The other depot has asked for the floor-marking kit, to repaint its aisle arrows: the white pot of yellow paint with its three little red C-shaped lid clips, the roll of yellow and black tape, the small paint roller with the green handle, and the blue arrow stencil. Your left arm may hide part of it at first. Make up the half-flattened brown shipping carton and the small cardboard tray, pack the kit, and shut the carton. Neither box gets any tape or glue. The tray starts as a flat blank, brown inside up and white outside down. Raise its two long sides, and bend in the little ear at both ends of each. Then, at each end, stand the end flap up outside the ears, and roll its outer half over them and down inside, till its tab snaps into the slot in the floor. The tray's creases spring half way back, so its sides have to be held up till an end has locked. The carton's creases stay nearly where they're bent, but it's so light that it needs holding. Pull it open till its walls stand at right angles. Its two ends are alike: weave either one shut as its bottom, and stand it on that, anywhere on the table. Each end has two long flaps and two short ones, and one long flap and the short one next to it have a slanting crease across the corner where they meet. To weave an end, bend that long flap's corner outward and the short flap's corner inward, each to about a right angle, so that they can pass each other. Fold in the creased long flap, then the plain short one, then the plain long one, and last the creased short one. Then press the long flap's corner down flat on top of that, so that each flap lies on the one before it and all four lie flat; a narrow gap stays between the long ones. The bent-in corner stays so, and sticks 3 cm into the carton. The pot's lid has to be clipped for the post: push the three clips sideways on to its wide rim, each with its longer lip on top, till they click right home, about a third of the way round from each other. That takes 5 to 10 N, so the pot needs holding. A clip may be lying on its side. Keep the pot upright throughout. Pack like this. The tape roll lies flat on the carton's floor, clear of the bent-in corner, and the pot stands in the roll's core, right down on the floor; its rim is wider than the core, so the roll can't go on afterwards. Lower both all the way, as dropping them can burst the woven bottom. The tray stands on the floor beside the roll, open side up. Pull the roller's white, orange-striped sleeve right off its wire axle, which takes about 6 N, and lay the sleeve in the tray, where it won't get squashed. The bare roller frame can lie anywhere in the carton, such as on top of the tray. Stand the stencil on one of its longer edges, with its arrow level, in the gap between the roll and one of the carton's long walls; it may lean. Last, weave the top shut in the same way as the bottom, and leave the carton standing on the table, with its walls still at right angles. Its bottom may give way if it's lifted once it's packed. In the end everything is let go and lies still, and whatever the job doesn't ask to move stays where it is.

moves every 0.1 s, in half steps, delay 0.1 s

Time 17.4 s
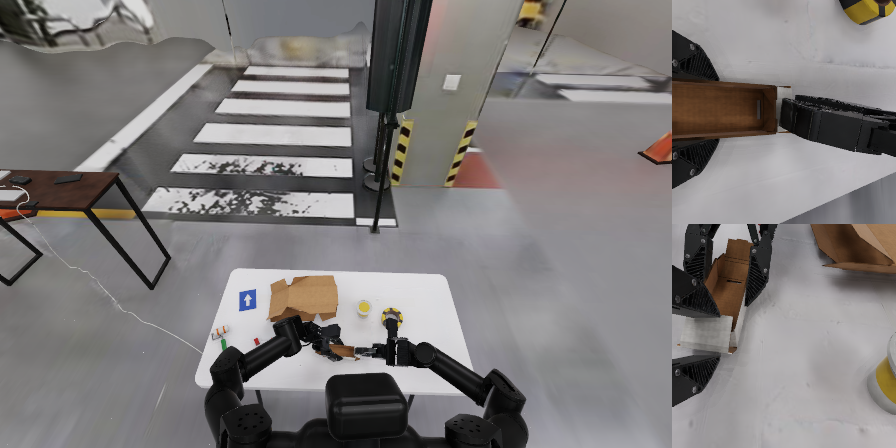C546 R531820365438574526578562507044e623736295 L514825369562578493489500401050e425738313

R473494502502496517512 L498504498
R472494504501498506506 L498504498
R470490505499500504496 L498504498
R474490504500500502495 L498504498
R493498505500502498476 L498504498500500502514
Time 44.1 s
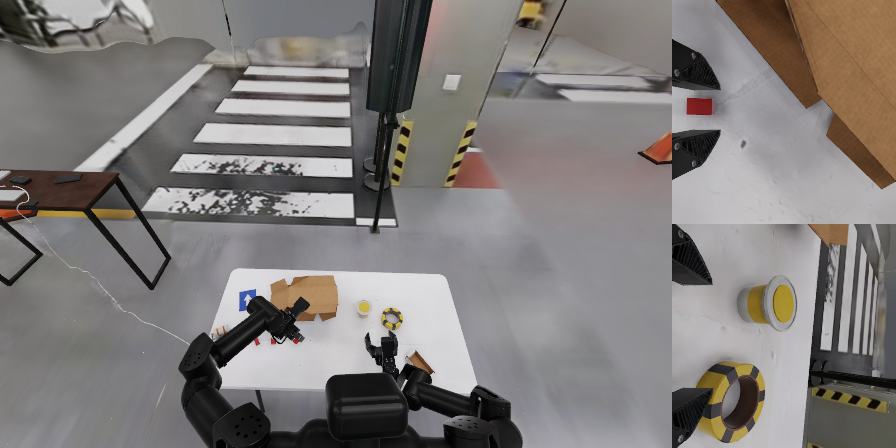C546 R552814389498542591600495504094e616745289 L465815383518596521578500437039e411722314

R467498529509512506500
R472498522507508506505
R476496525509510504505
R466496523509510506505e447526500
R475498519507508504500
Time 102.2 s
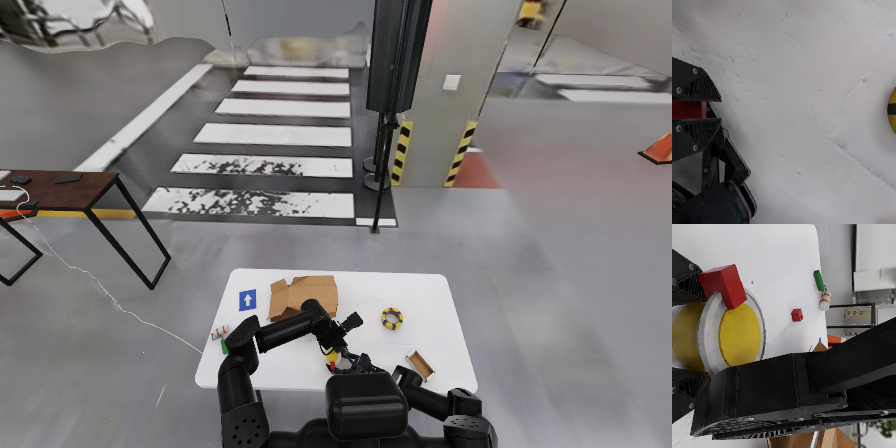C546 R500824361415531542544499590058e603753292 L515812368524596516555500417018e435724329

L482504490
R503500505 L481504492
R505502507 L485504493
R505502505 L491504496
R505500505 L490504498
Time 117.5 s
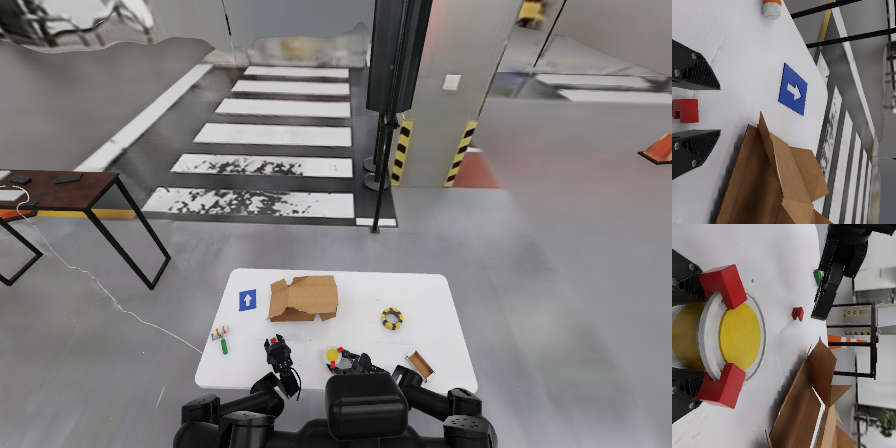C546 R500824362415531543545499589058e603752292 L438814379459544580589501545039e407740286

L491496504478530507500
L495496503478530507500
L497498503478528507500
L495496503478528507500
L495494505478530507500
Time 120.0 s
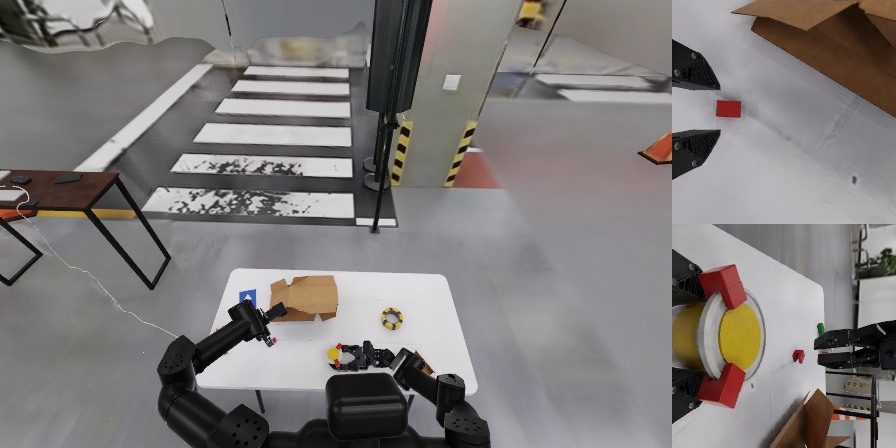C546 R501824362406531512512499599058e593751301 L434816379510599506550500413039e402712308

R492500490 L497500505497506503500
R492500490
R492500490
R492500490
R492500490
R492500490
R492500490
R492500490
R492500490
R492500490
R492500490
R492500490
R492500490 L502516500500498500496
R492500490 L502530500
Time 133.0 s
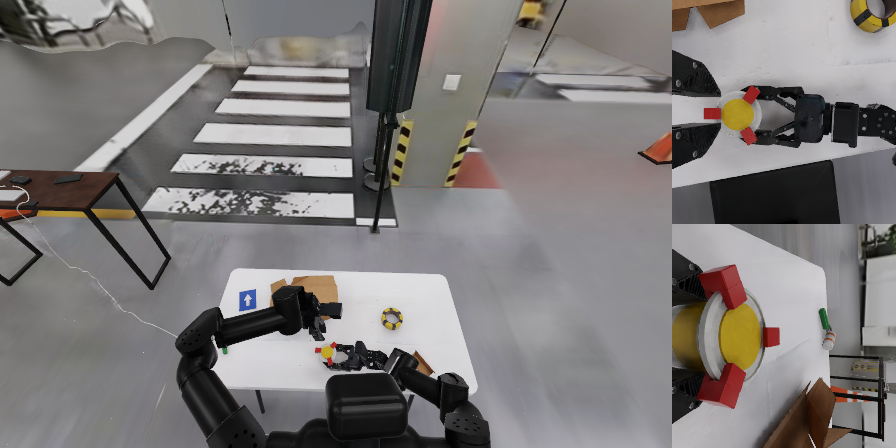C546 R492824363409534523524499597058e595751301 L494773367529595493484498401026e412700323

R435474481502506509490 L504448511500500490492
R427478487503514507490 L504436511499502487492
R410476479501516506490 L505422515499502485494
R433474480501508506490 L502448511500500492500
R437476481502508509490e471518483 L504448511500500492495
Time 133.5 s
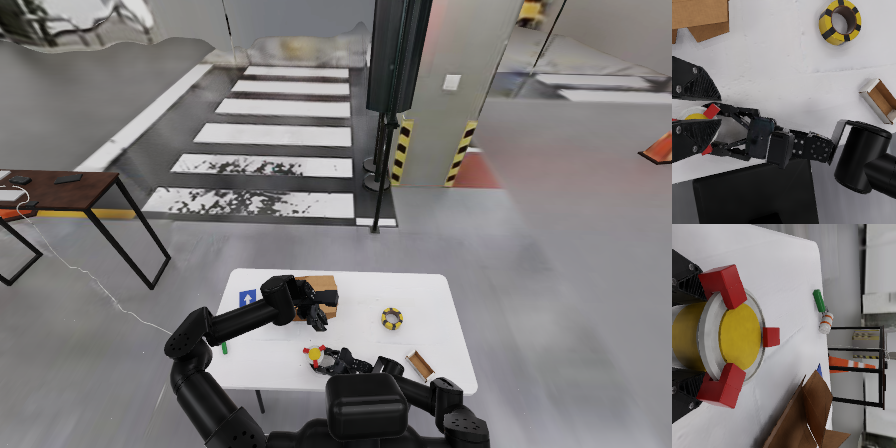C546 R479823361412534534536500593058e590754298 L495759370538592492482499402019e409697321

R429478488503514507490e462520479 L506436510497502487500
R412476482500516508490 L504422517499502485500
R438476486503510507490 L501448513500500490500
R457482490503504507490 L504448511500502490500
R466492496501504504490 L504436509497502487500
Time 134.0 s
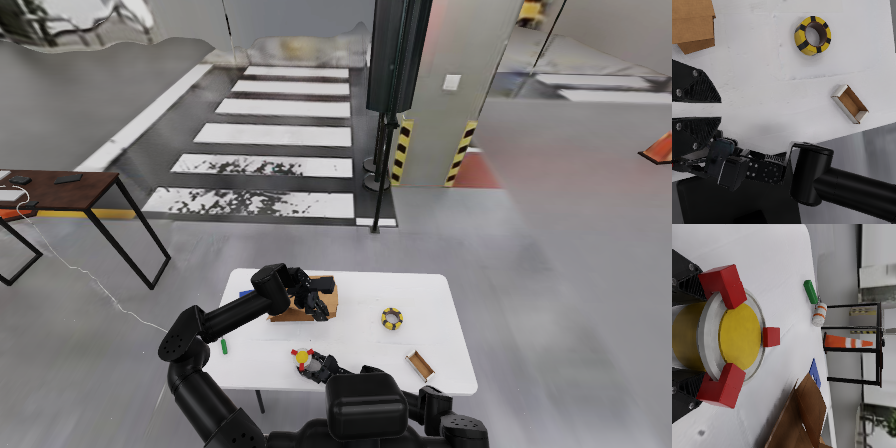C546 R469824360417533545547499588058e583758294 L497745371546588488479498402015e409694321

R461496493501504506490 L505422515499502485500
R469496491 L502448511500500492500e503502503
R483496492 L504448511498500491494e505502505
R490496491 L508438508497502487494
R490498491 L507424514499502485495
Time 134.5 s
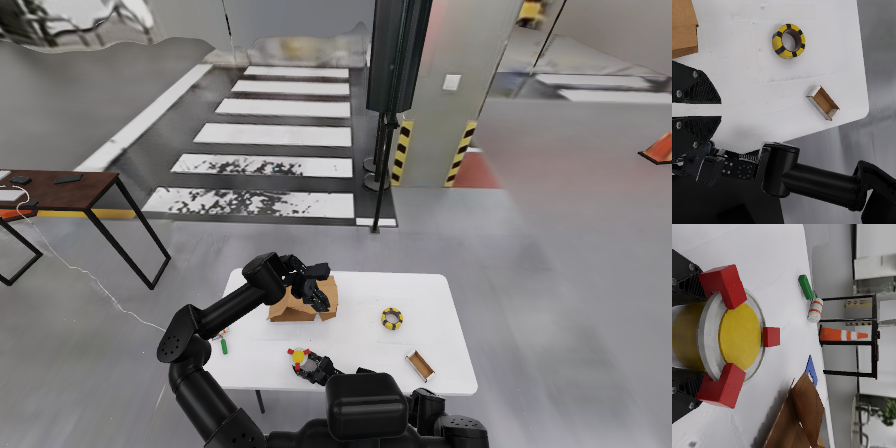C546 R465824360418531547550500587058e578759293 L498730373555582486478498403010e410693321

R490498491 L504448509500502490500
R492498490500498500514 L506448508498502489500
R494498488500498500514 L506436508497502487500
R492496488500498502511 L508420512499502485500
R487486493501498504505 L504446509500502492500
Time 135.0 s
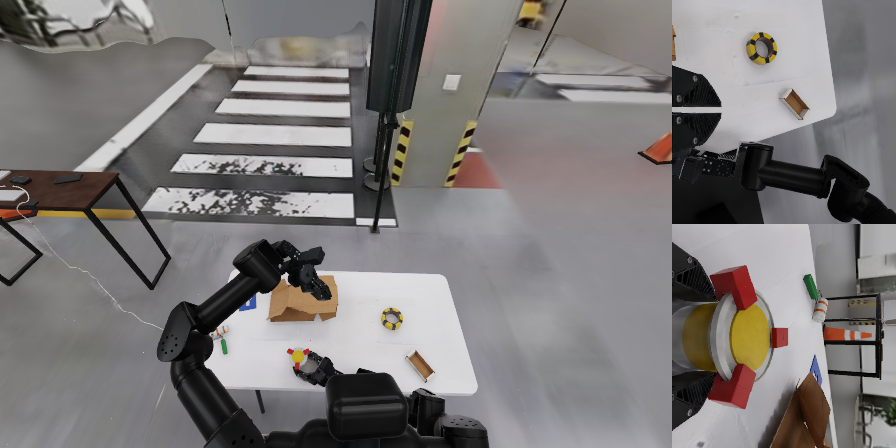C546 R465826359418533547550499587069e578759293 L500714376563576483475499403007e411690323

R489484495501498504527 L506448510500502490492
R491484496501498504526 L508436510499502487492
R491486496502500502520 L508422512497502485500
R497492497502500502508 L505446507498502489500
R520482484 L501478504
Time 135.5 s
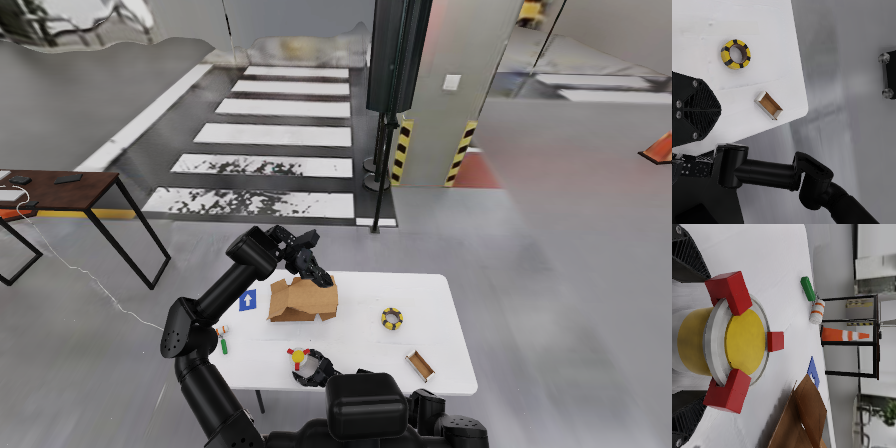C546 R464824359418532547549500587096e581758293 L501700378569570481474500404000e414686325

R546470471 L500494500
R547472472
R541462473
R545454475500502502500
R541466483 Le495486495
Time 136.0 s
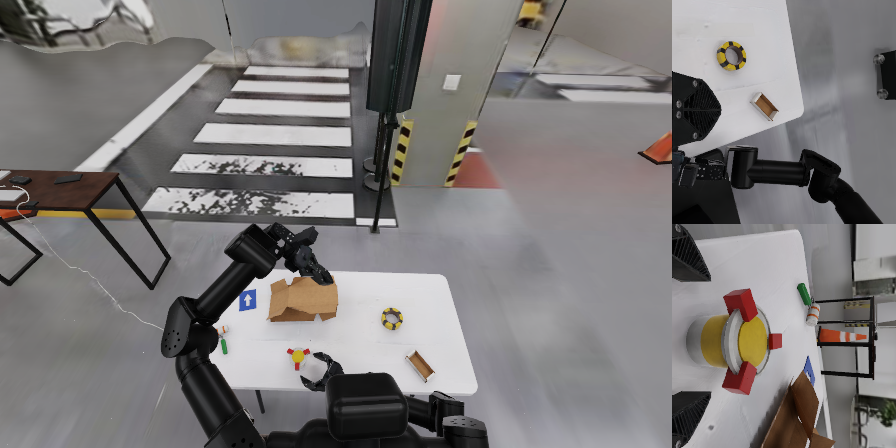C546 R477818353418532548550499587096e595756290 L501700378570569481473500404000e414686325

R525454498500508500489 Le495486495
R525440516498512498489 L495502503
R520438519500510498491
R517446533510508494489
R518456537513506487492
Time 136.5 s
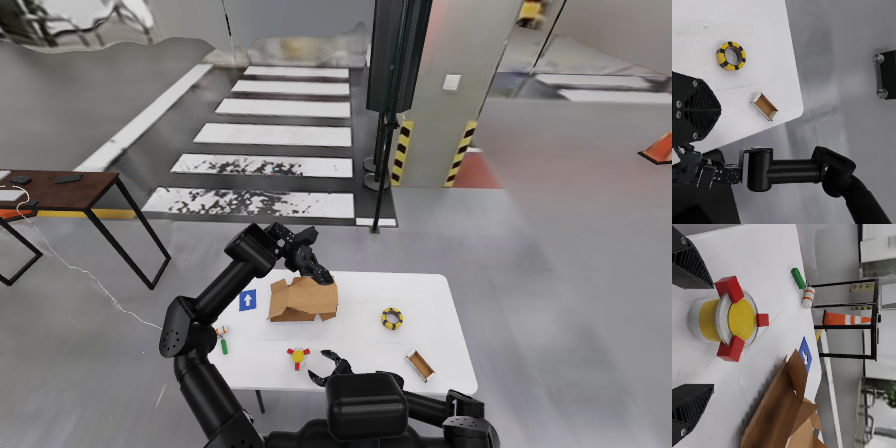C546 R484808355423535554556497582084e605752291 L501699378570569480473500404000e414685325

R518464545521504480489
R514470548526500477493
R511482543526498477491
R511486542526496475494 Le497488495
R509488541527496473492 Le497486495
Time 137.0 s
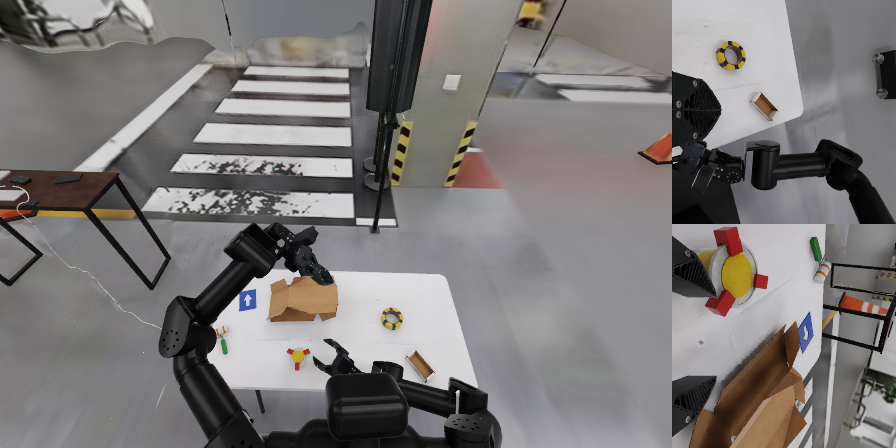C546 R489804366432539562553468578071e607748297 L502699378570569480473500404000e414684325

R509486543526496475494
R507486541526496475492
R509490541527496473494
R507488541527494473492
R509490543526496475494e487492520
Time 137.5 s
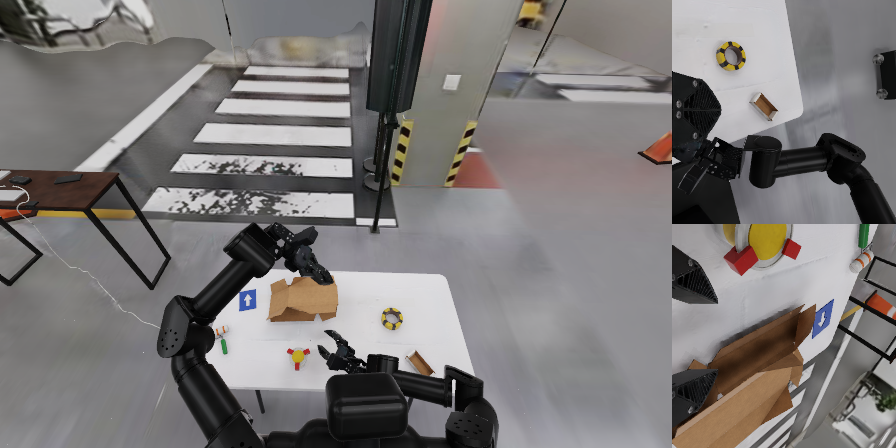C546 R493803377439539569539439569061e605744304 L501700378570569480473500404000e413683324

R511492543527496473492e486494517
R511494540527496473494
R511492542526496475492
R511494542526496475494
R504494526516498485500
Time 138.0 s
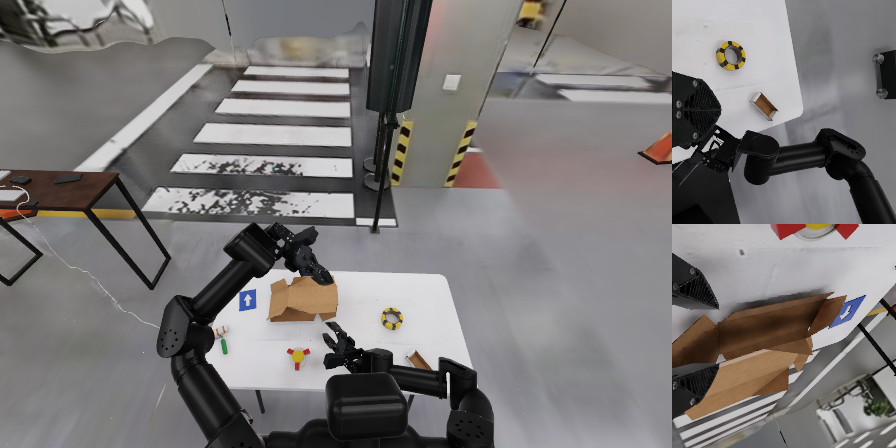C546 R497802388446536576519417553051e602742309 L501699378570569480473500404000e413682324

R503494521513498487494
R505494524516496483495 Le497488495
R504494526516496483500 Le497488495
R501496515510498490500
R499496512508498494495
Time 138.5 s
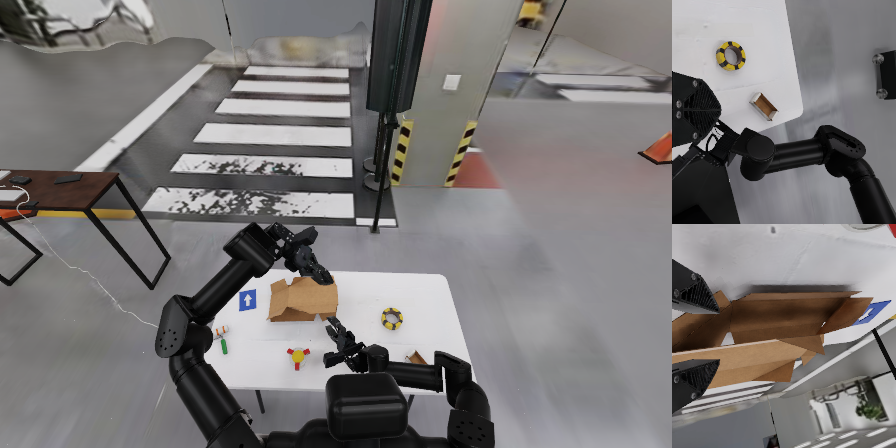C546 R498801393449534579508410543045e599740312 L501699378570569481473500404000e413681324

R501496513510498492495
R502494517510500490500
R499494514508498492500
R499494514510498492500
R503496513510498492500
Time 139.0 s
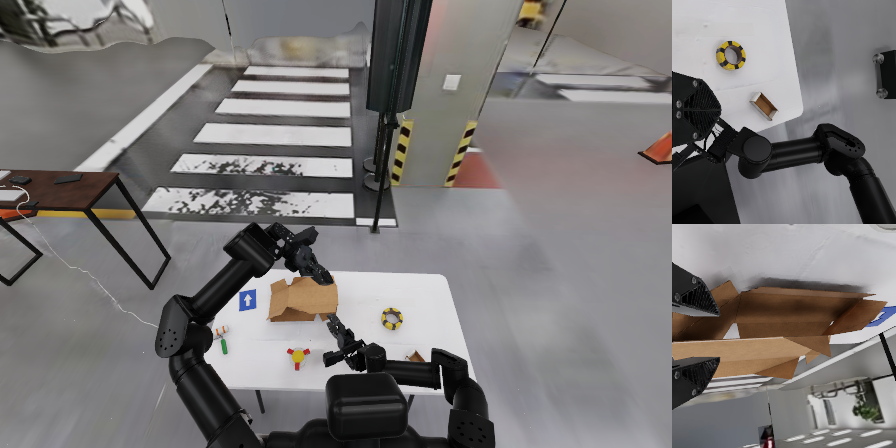C546 R500801397451531581500407536041e598739314 L501700378570569480473500404000e413681324

R497498503
R497496503
R496496501
R496494501
R494496499
R494496499
R496496499
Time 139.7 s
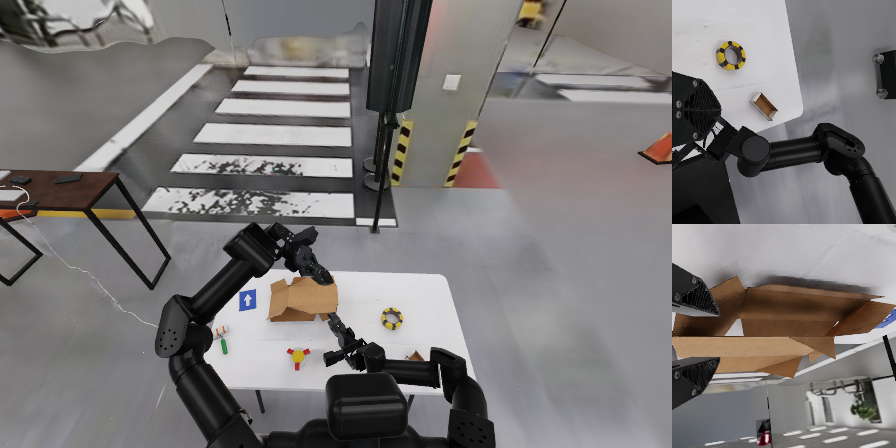C546 R500801398451531582498406534041e596739315 L501699378570569480473500404000e413681324

hold
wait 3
R488506516500500500495
R478512532500500500495
R479516538500500500491
R488514536500502500493
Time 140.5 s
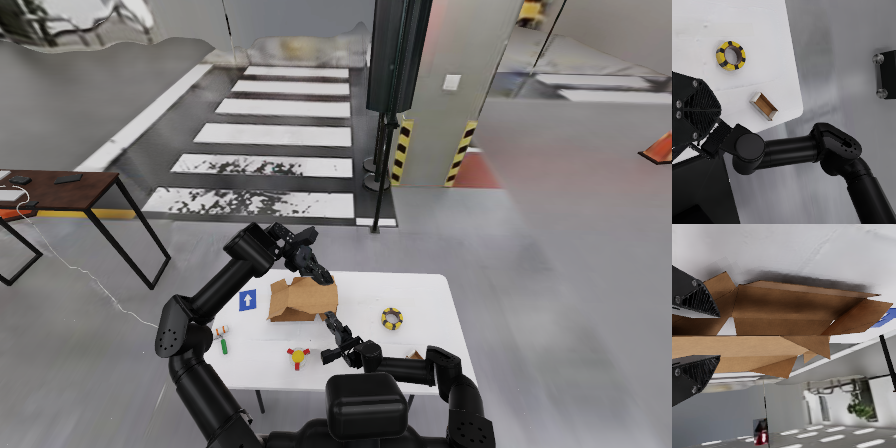C546 R495802402450530581498406534036e593739316 L501699378570569480473500404000e413681324

R491512531498502500495
R494506517
R498504516500502500495
R496506516500500500495
R493506515
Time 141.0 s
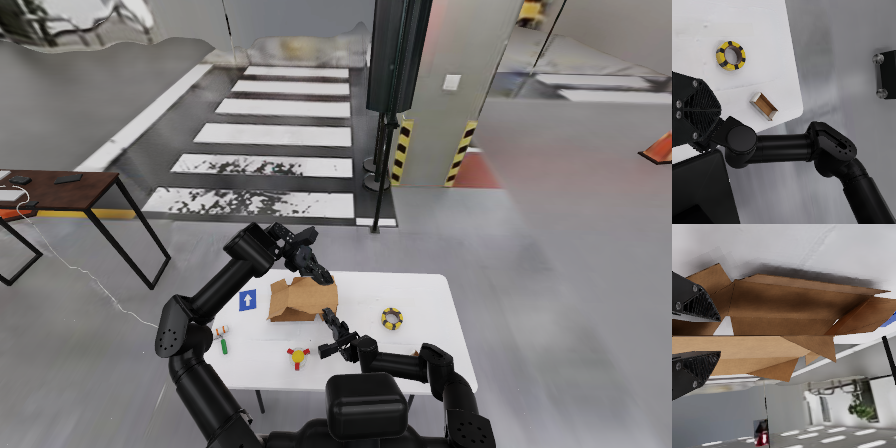C546 R493804406450530581498406534028e587740317 L501699378570569480473500404000e413681324

R496506516
R494506515
R496506516
R497504512
R500504508498502500473
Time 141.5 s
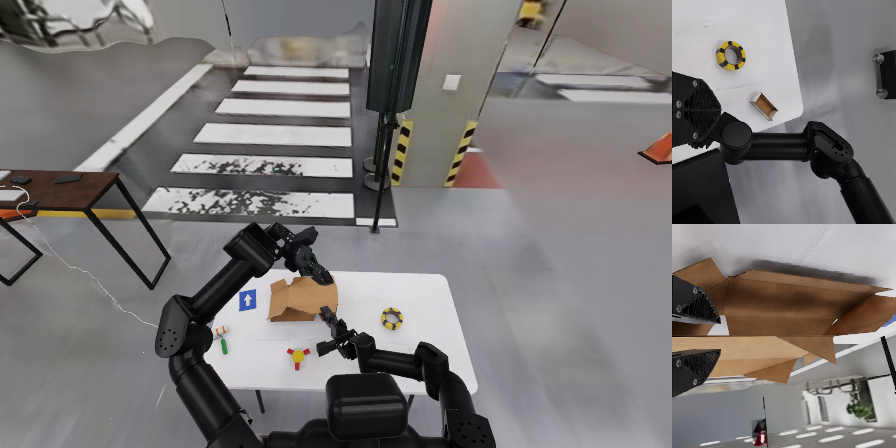C546 R492805409450530581498406534027e584740318 L501699378570569480473500404000e413681324

R501502504498502500473
R503500503500502500482
R503500503
hold
hold
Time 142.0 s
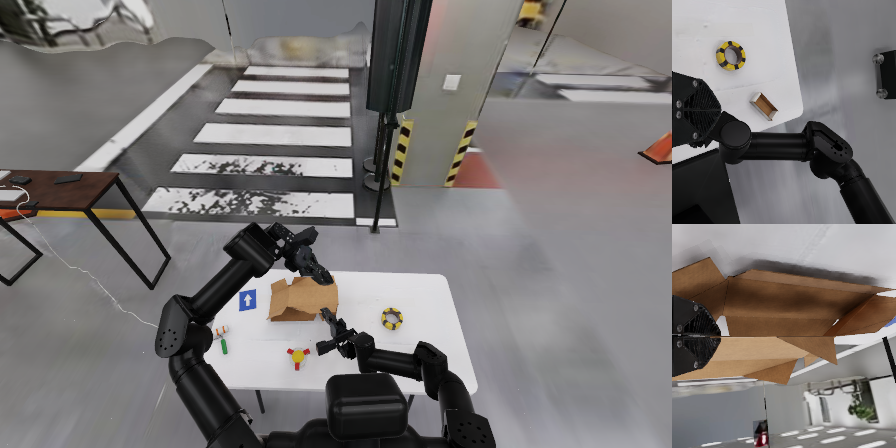C546 R492805409450530581498406534003e586739318 L501699378570569480473500404000e413681324

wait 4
R524500493500496500498
R546500488500492500498
R561500485500492498498
R554498482500492500498
R550498479500490500498
R554498482500490500498
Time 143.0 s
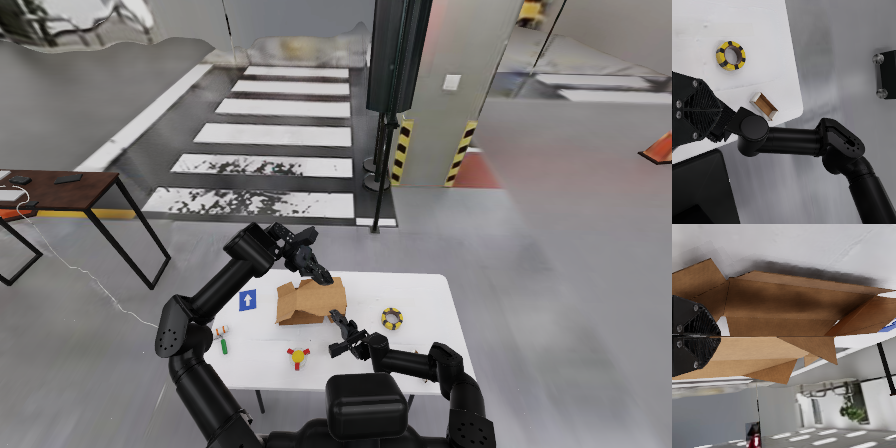C546 R505806406446531578496406534003e597737316 L501699378570569480473500404000e413681324

R553498483500492500498
R553496483502492500498
R552496481502490500498
R555498482500490500498
R555498482500492500498e545488475
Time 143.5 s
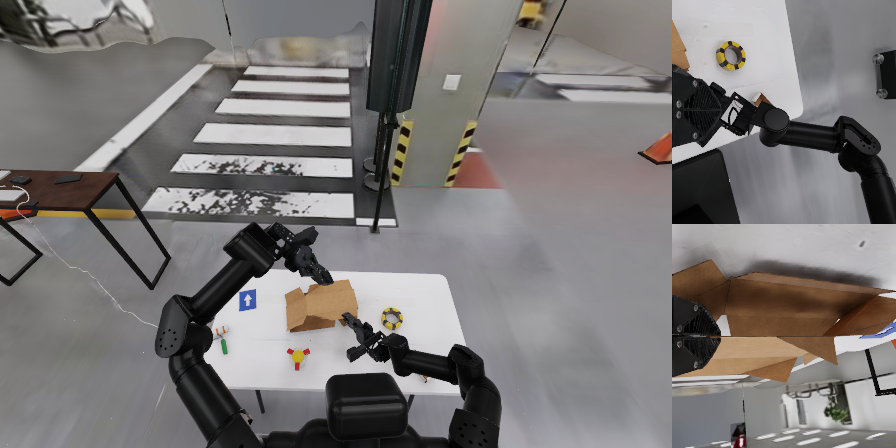C546 R519805402440530574494406534003e609733313 L501699378570569480473500404000e413681324

R553498483500492498498e541490474
R532500487
R510500494500498500514
R495500495500498502513
R497500497500498500511
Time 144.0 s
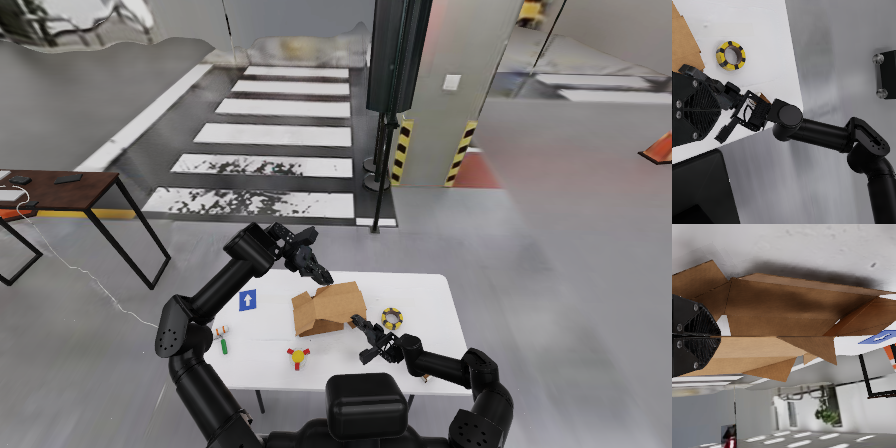C546 R526805400438531572492406533011e615731310 L501699378570569480473500404000e413681324

hold
hold
hold
hold
R500500500500500500515
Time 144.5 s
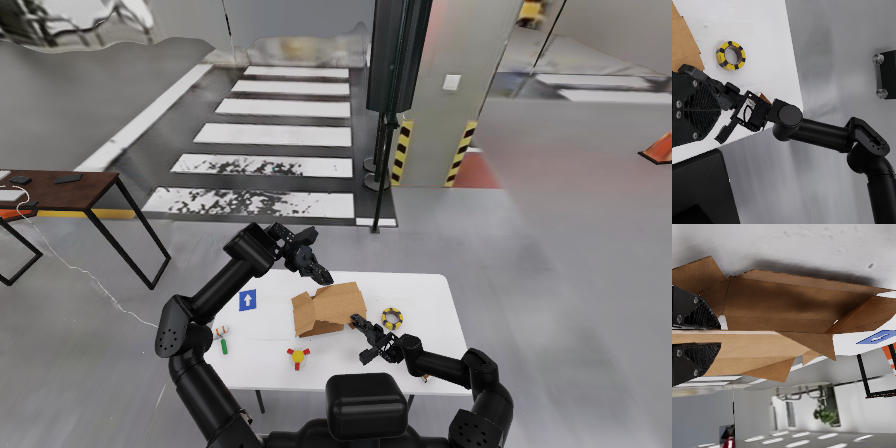C546 R526805400437531572492406533015e615731310 L501699378570569480473500404000e413681324

R500500500500500500515
R500500500500500500512
R500500500500500500505
hold
hold
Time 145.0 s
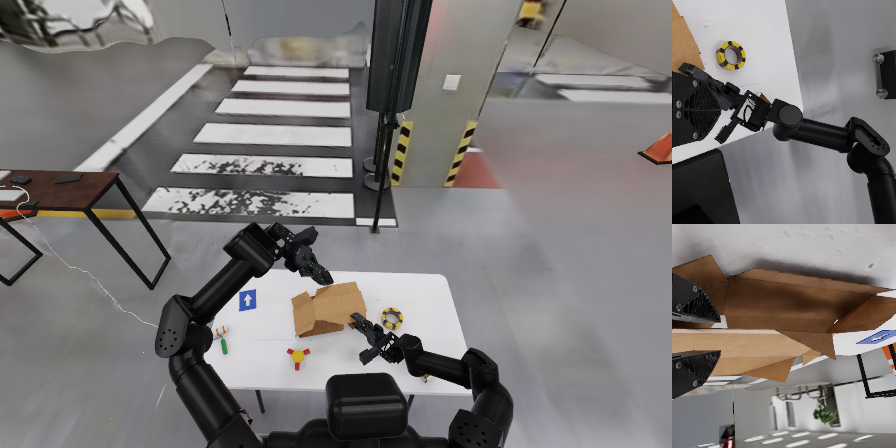C546 R526805400437531572492406533030e614732309 L501699378570569480473500404000e413681324

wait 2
R491500496506514499505
R481500494515526497505
R464502479516528500509
R469502483516530500507
R475502484515528499510
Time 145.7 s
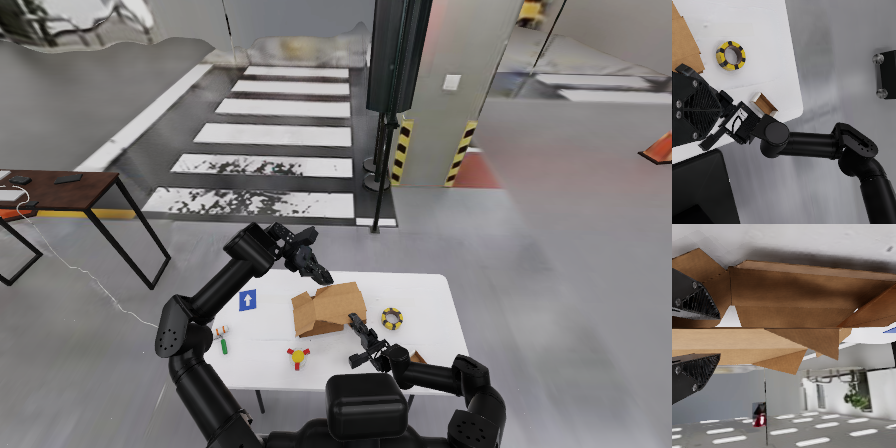C546 R523805400455522587496403522038e608739307 L501699378570569480473500404000e413681324

R475502484511522498507
R484504490509520498505
R487502493511518498507
R489504493511518498506
R489506493509520498505
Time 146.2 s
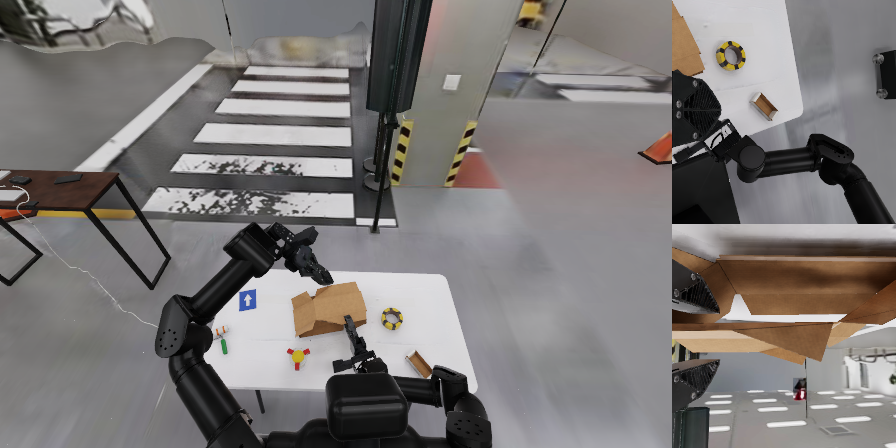C546 R518804397472513595497401513048e596748304 L501699378570569480473500404000e413681324

R491504494506516499500
R495504497502506500500
R506504501
R506502501
R504502501
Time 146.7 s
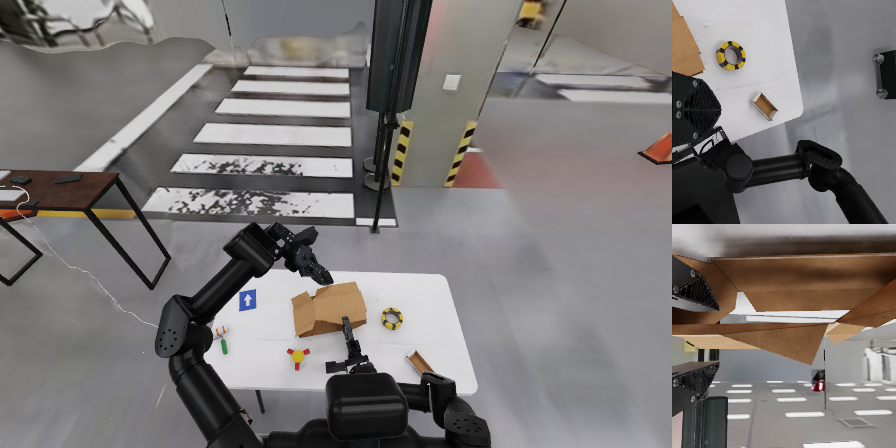C546 R517805396478510597498401510050e589752303 L501699378570569480473500404000e413681324

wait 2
R501508523500502500496
R500514543500506500500
R501506533
R497504530500502500491
R495508532500500500491
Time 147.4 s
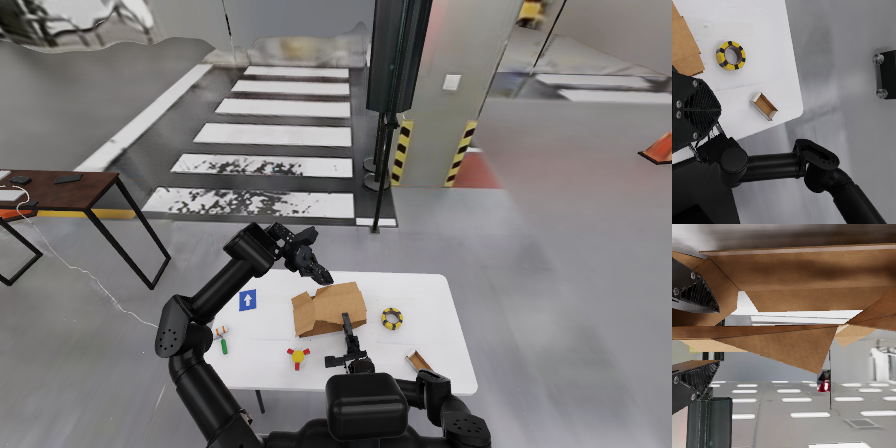C546 R517807403480511597498401510045e585752304 L501699378570569480473500404000e413681324

R494504536500500500493
R497504520
R498504516500500498491
R496504516500500500492
R494502517500500500493
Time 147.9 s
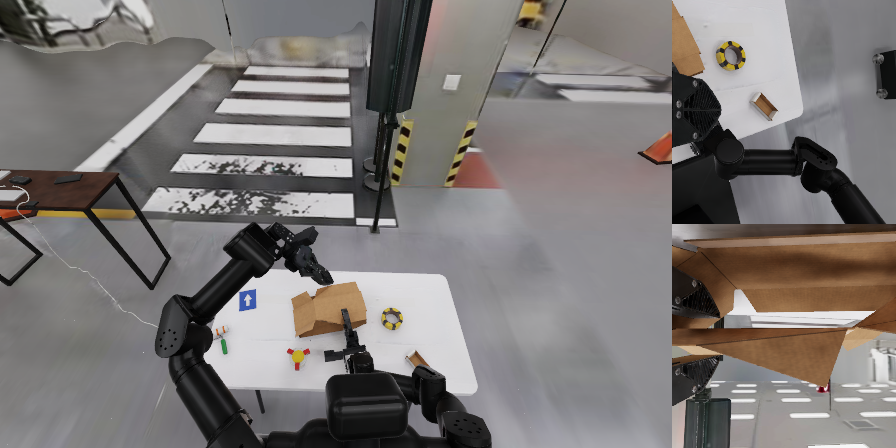C546 R516808409480510597498401510033e581751306 L501699378570569480473500404000e413681324

R496504516
R496504516
R496504516
R497502514
R498502508500500500470
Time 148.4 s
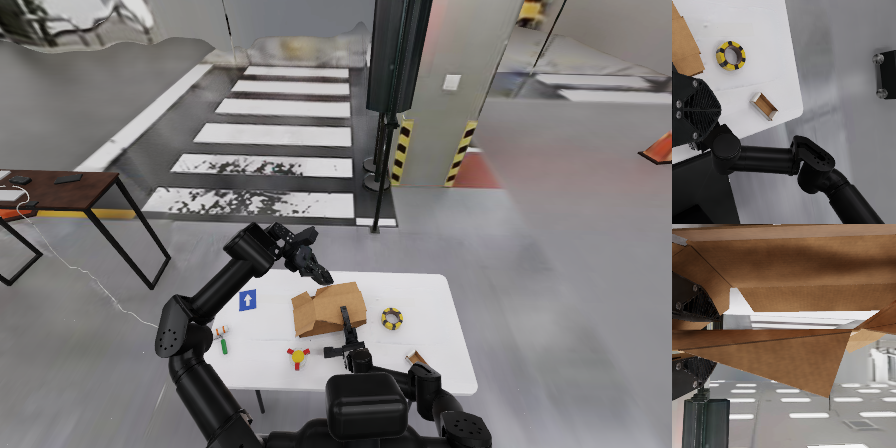C546 R515809412480510597497401510031e578750308 L501699378570569480473500404000e413681324

R499500504500500500470
R500500502500502502479
hold
hold
hold
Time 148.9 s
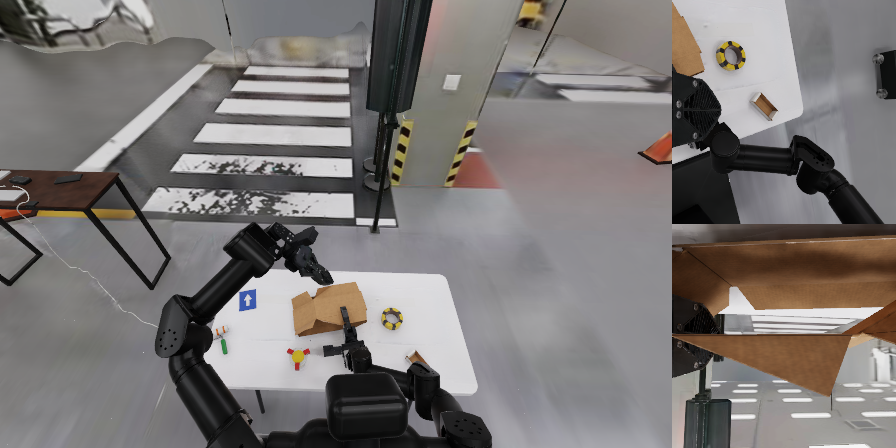C546 R515809413481510598498401510004e578750308 L501699378570569480473500404000e413681324

hold
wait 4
R495462495
R492424492
R490408491499494504497
R490418490496492507497
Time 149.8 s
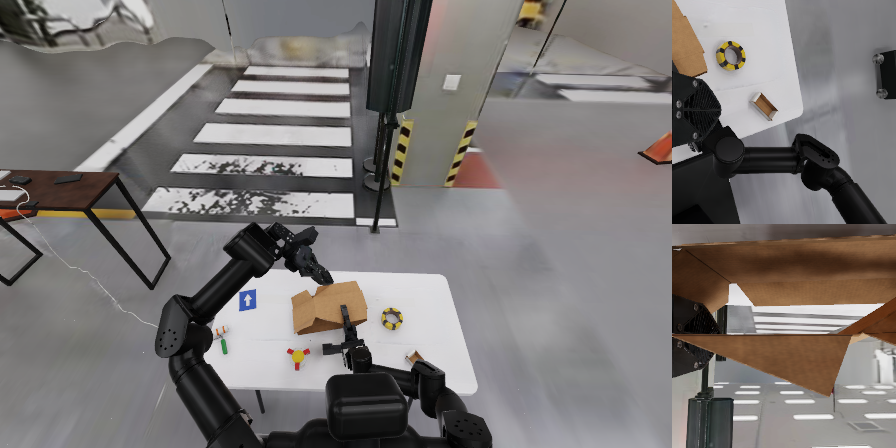C546 R514798412480511597499401512004e585748309 L501699378570569480473500404000e413681324

R503438486491490510497
R504450482486488515497
R514460483483486519497
R512458484483484521497
R516466485481484520497
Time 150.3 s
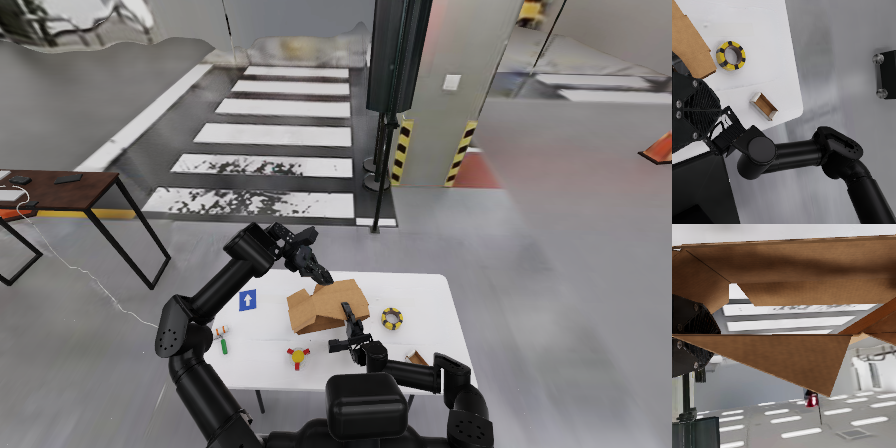C546 R516788407467521592510404525004e602741310 L501699378570569480473500404000e413681324

R516466485481484520497
R520470484481484522497
R521472482480484524497e562474471
R522476483478482524497e556474470
R523480481478482524497
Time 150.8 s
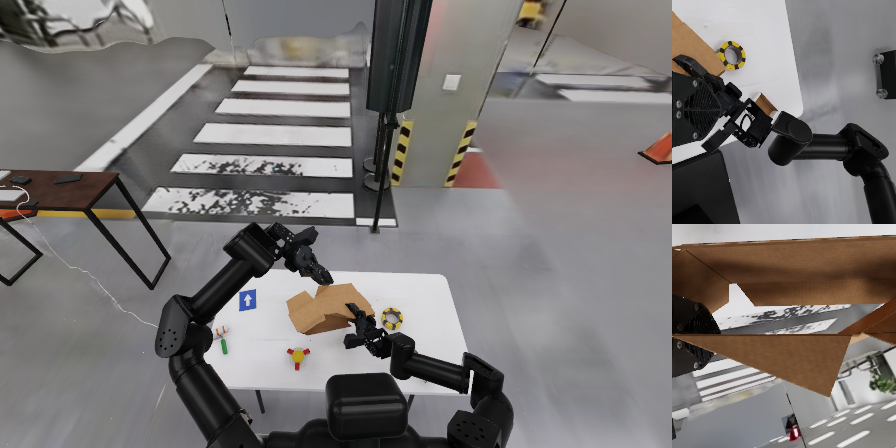C546 R520782402448529580523414546004e618733305 L501699378570569480473500404000e413681324

R526478483479484522497
R526482483479484522497
R526482485479484522497
R528482486479484522497
R528482486479484522497
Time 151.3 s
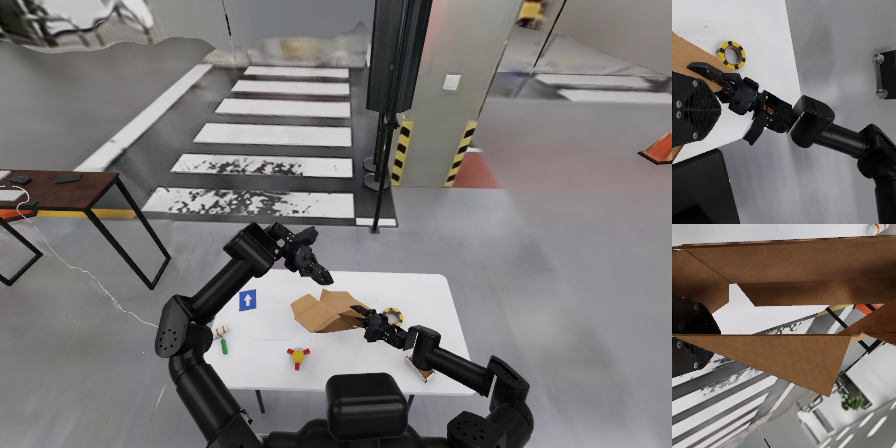C546 R524777396430531564531432567004e626727300 L501699378570569480473500404000e413681324

R530484486479484522497
R528486486479484522497
R528486486479484522497
R528486484479484522497
R528486484479484522497
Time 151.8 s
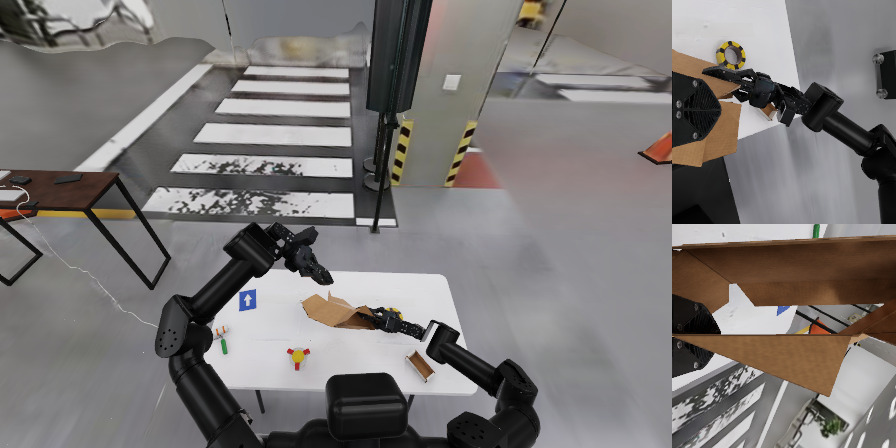C546 R530772391415526545530454584004e628726298 L501699378570569480473500404000e413681324

R526486483477484521497
R524486485477484521497
R524486483479484522497
R522486483479482522497
R514494491487490513497
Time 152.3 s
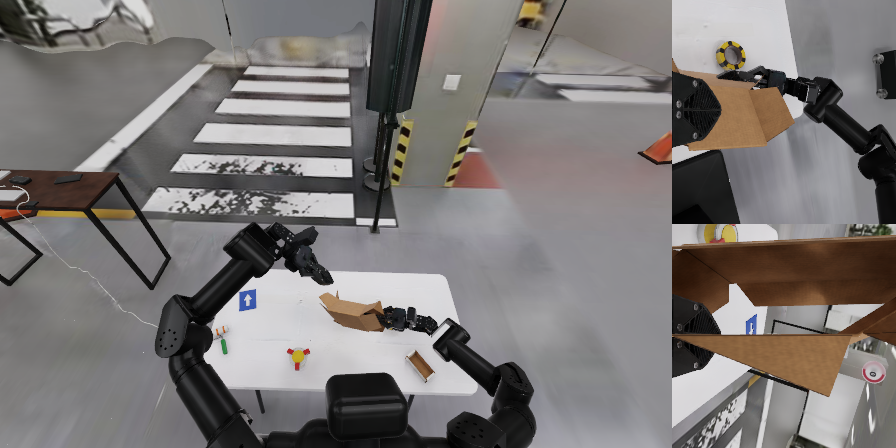C546 R536768386405515526522479595004e626728299 L501699378570569480473500404000e413681324

R513494495489492512497
R513490487487490513497
R514490491487490513497
R508494494492494508497
R505496495494496507497
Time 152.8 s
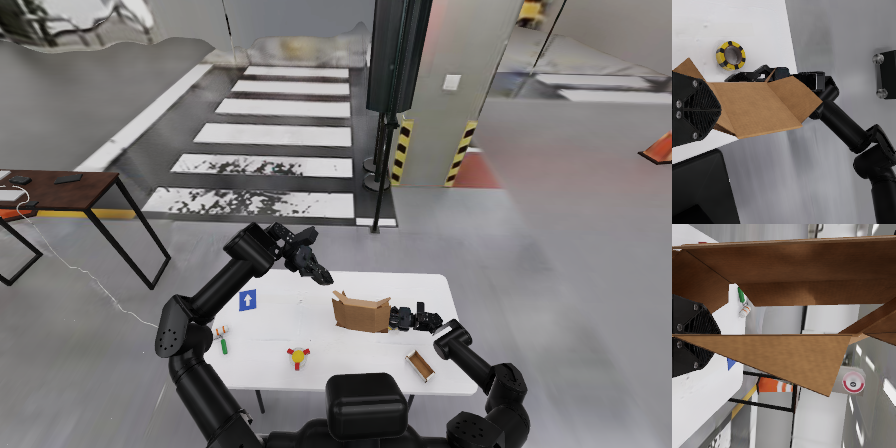C546 R538766384402507518517490598004e624730300 L501699378570569480473500404000e413681324

R508494492492494508497
R510494492490492510497
R510494492490492510497
R508496494492494508497
R505498497495496503497
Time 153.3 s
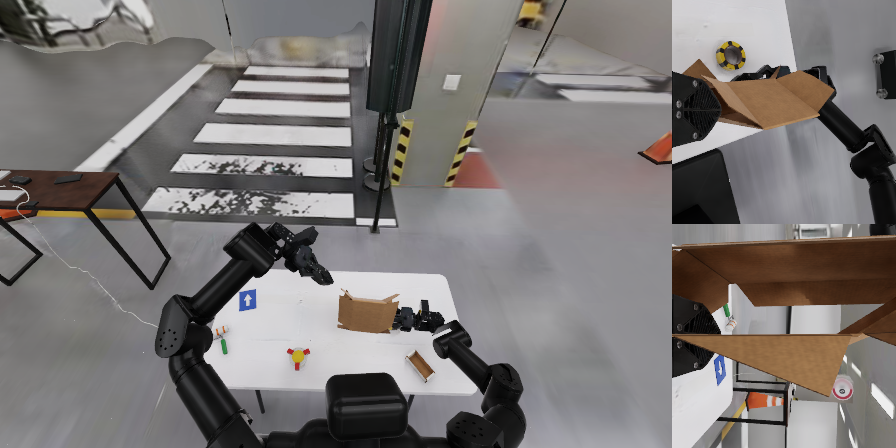C546 R540764382401500512512499599004e622732301 L501699378570569480473500404000e413681324

hold
hold
hold
hold
L531506499
L560510499
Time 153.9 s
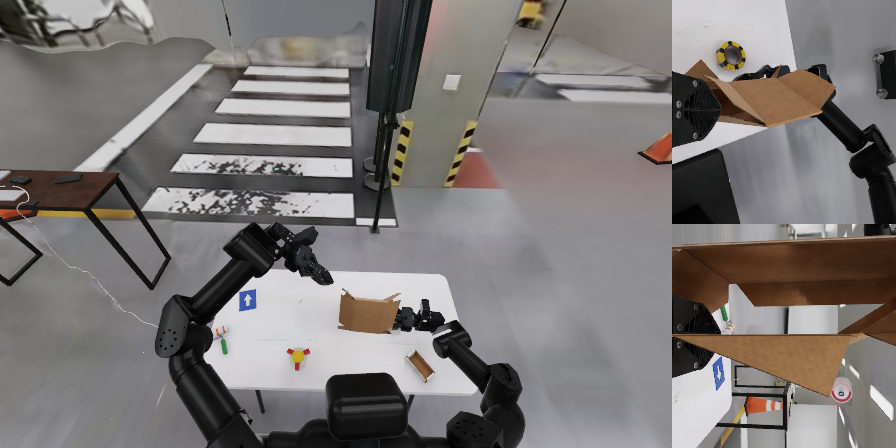C546 R540764382401500511511500599004e622732301 L503700378570569482474500403000e414681325

L569512493
L568512497
L572514498
L568512497
L564516490
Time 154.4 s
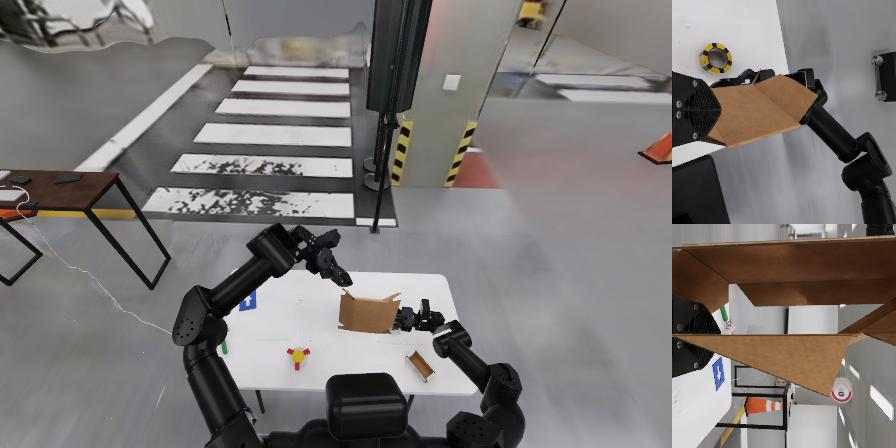C546 R540764382401500511511500599004e622732301 L520703378570569481473500404000e421681330

L565520484
L541528466500500500500
L511532453500498500500e483532494
L493536451500488502500e467538484
L495540452500484500500
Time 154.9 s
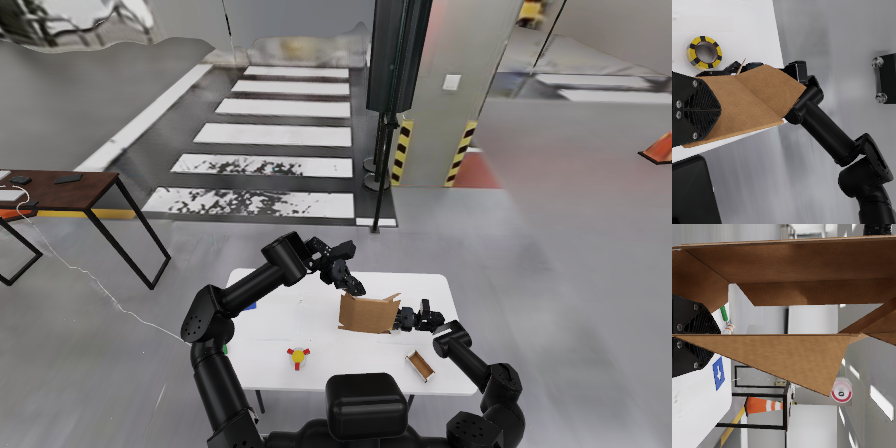C546 R540764382401500511511500599004e622732301 L528710371570569485479500402000e422686331

L494544454498482500500
L492550461498478500500
L494554464500478500500
L494554464500480502500
L496554464498480502500
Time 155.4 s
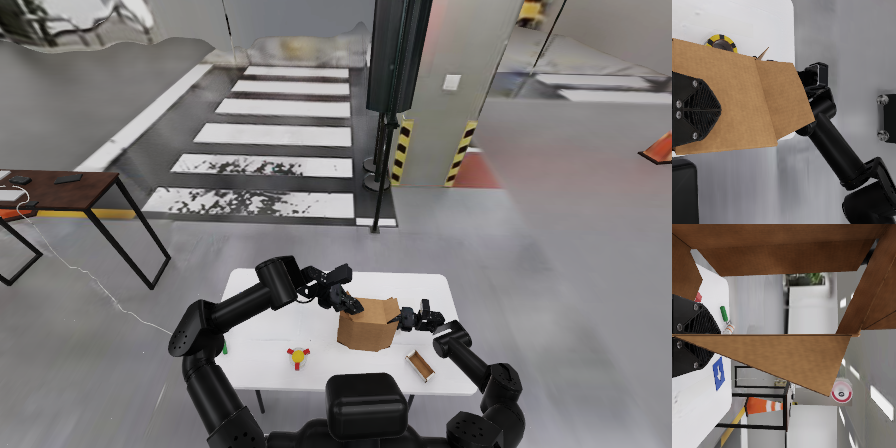C546 R540764382401500511511500599004e622732301 L526722362572569499498501400000e415694326

L498552465498480500500
L492504473498490500500
L484454482
L481438502510502502514
L482456506518504504506
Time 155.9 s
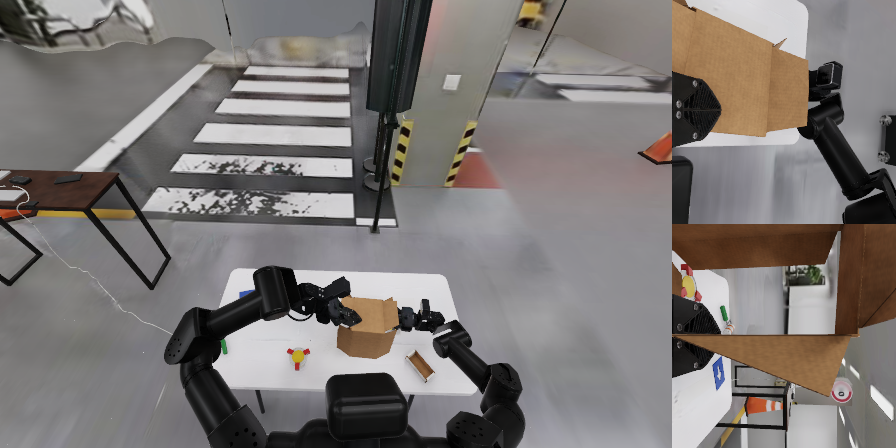C546 R540764382401500511511500599004e622732301 L524720357572570506506502400001e412696323

L482478506525508506505
L483490511531510507500e474478478
L483500511533510510500e473482475
L481504510535512510500
L484506509535512510505
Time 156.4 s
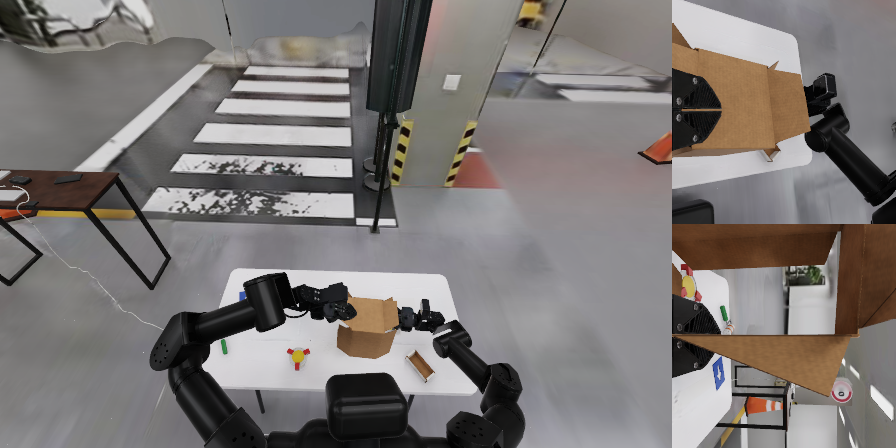C546 R540764382401500511511500599004e622732301 L519717361568571519497529404004e407691319

L484510509535512510505
L484508509535512510506
L481510510535512510505
L483508511535512510506
L484510509533512510500
